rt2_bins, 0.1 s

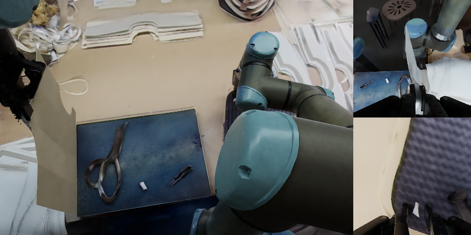R 473 -304 19, 0 0 -100, -100 -1 0, 28. L 334 203 466, -44 3 -90, 8 100 0, 9. Camera 114 -23 899, 35 -6 -94, -18 -98 0

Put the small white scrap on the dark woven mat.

0 128 128 130 128 128 128 174 128 128 128 128 128 128 255
